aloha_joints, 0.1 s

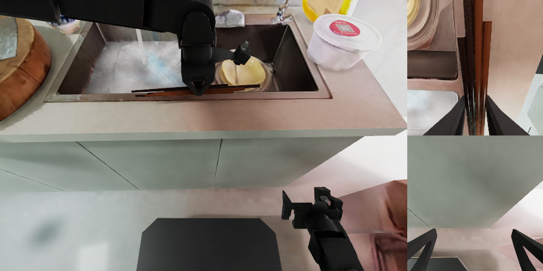R joints 38 7 -4 -108 -1 -2 14, 334 -269 -178, 83 -9 -54, -1 -99 14, 99. L joints 94 -20 -111 92 87 -14 -70, 539 37 51, 2 0 -100, -100 -6 -2, 25. Torso joints 120. Base. Camera 218 23 377, 50 0 -87, 0 -100 0
[1.643, -0.343, -1.930, 1.609, 1.518, -0.248, -1.220, 0.25, 0.659, 0.124, -0.072, -1.890, -0.011, -0.027, 0.249, 0.99, 0.120, 0.000, 0.000, 0.000]

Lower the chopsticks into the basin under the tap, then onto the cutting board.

[1.647, -0.385, -1.939, 1.590, 1.506, -0.243, -1.212, 0.00, 0.659, 0.124, -0.072, -1.890, -0.011, -0.027, 0.249, 0.99, 0.120, 0.000, 0.000, 0.001]
